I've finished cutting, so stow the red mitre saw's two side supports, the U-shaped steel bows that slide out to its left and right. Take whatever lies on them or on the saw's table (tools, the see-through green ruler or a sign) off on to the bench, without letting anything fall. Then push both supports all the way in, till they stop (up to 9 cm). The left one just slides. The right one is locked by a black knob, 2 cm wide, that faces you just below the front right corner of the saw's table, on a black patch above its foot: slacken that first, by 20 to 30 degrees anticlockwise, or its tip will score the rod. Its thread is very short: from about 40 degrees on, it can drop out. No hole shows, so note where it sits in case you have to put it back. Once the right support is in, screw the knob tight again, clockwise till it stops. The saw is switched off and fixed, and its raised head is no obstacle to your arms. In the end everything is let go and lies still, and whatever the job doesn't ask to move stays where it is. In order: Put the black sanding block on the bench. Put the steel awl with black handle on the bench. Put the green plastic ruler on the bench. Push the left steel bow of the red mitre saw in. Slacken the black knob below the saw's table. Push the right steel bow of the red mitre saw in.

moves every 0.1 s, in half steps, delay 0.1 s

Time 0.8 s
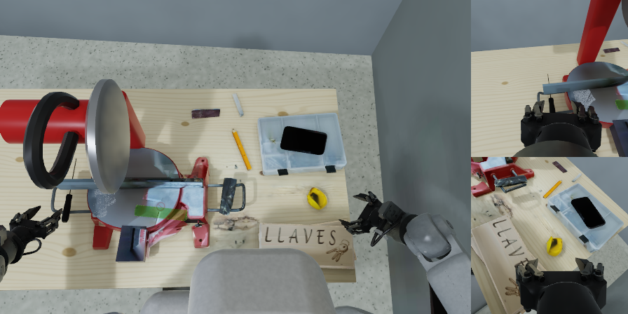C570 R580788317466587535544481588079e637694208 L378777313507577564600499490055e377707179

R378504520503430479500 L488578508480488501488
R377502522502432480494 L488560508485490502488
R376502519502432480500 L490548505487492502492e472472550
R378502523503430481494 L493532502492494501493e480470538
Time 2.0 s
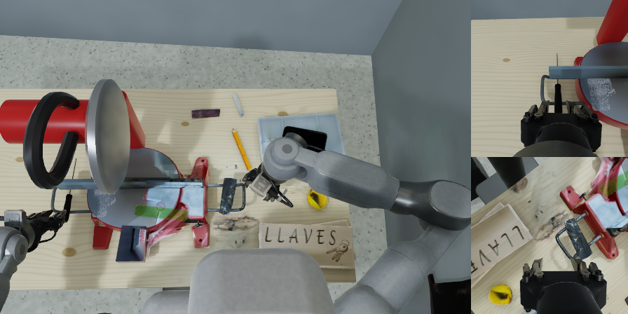C570 R515791327490599499412491547059e610705298 L375793315501585553600499500039e367697194

R423498520505454486500
R441498515503464487500
R451500510502474489500e423450539
R465500506501482493500e441442525
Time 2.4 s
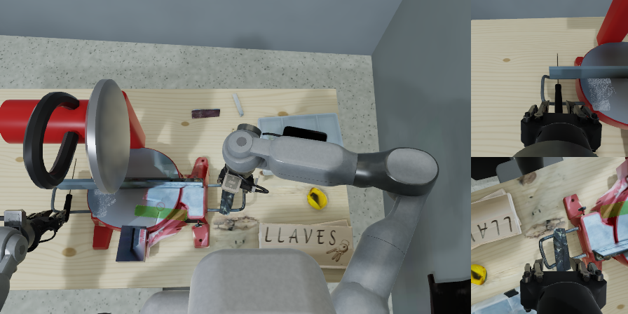C570 R502791329499600499402499522057e593697310 L375793315501585553600499500039e367697194

R482496511504488496500
R493498507503494497500
R497500503e490482502
Re494484500
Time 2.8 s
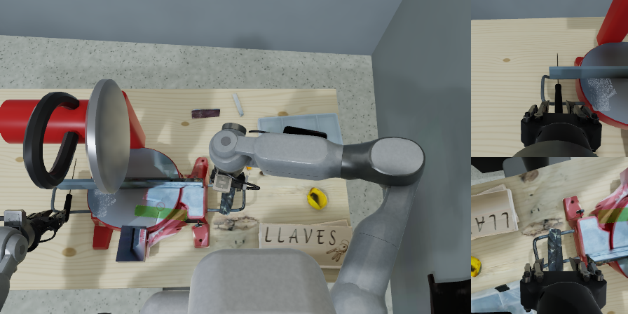C570 R500791330501600500401501516057e587691313 L375793315501585553600499500039e367697195

R499498504
hold
hold
hold
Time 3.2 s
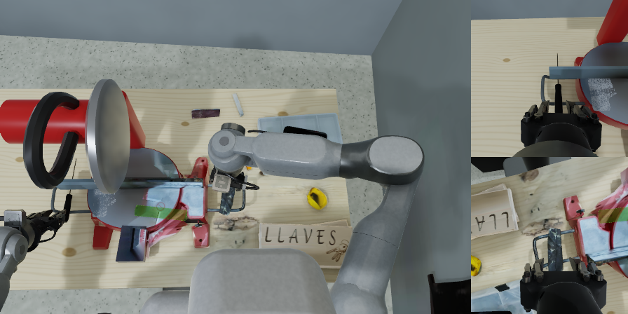C570 R500791330501600501401501516057e586690313 L375793315501585553600499500039e367697196

hold
R500510497 L501512508
R501524493 L502524515
R503546487e490492502 L506542524500502500500
R503562481e485494505 L505554531
R506556490 L502554525
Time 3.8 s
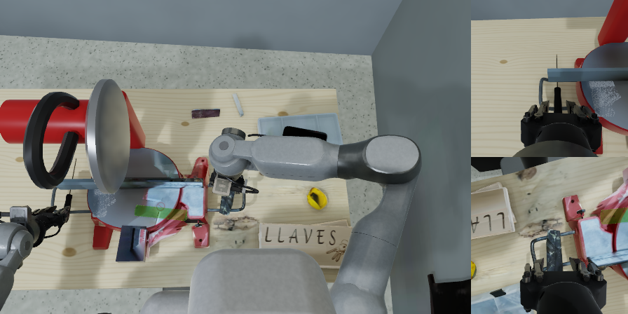C570 R500799329500600501401500517057e584690314 L376800321501584554600499499039e364698202

R502548494 L498548520
R501536496 L497534513
R501526496 L499522507
R501512499499500501460e496494502 L499512501497502500461
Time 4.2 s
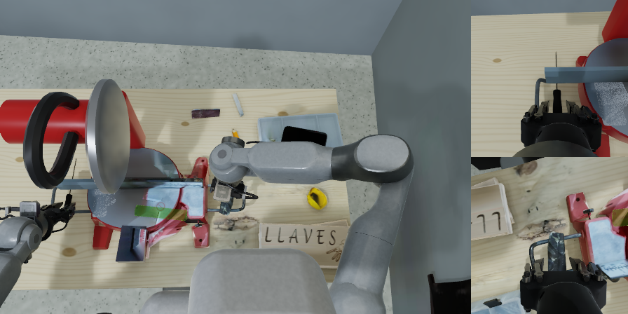C570 R500806328501600501401501516057e582692315 L376807325501584554600499499039e362699210

R501506499499500501460e497490500 L499506499497502500461
R503500503501500499460 L499502499500500500474e502508494
R500500500501500499470 L500500497500500500485e501508493
R500500500500500500470 L498500496500500500485
